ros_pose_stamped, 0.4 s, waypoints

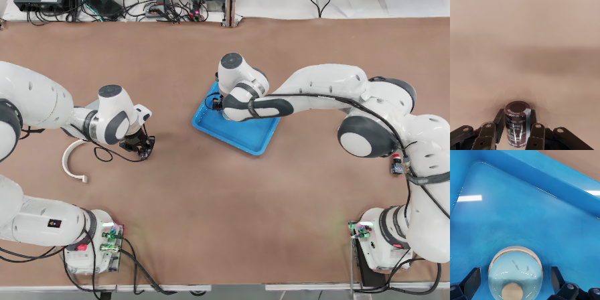R 481 14 12, -1 0 -100, 0 -100 0, 84. L 299 371 18, -21 -3 -98, 13 -99 0, 29. Camera -70 35 1045, 35 0 -94, 0 -100 0
right_pose: {position: {x: 0.4808, y: 0.0141, z: 0.0119}, orientation: {x: 1.000, y: 0.002, z: -0.003, w: 0.002}}
right_gripper: {position: 0.0837}
left_pose: {position: {x: 0.2990, y: 0.3705, z: 0.0183}, orientation: {x: 0.992, y: 0.067, z: -0.106, w: 0.007}}
left_gripper: {position: 0.0292}

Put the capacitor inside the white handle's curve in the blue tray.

right_pose: {position: {x: 0.4771, y: -0.0086, z: 0.0759}, orientation: {x: 1.000, y: 0.013, z: -0.001, w: 0.000}}
right_gripper: {position: 0.0838}
left_pose: {position: {x: 0.3065, y: 0.3356, z: 0.0739}, orientation: {x: 0.994, y: 0.032, z: -0.103, w: 0.004}}
left_gripper: {position: 0.0002}
